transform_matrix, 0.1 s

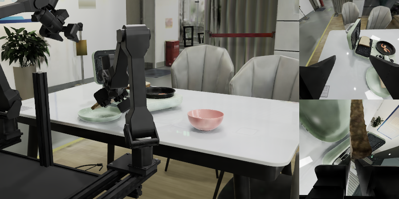R 329 26 108, 81 46 -37, 1 62 79, 9. L 351 301 302, 79 1 -61, 0 -100 -2, 86. Camera -827 -832 427, 83 51 -24, 52 -85 -1
right matrix: -0.588 0.009 0.809 0.329 0.639 0.617 0.458 0.026 -0.495 0.787 -0.369 0.108; gripper: 0.009
left matrix: 0.613 0.003 0.790 0.351 -0.010 -1.000 0.012 0.301 0.790 -0.015 -0.613 0.302; gripper: 0.086

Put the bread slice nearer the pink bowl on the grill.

right gripper: 0.008
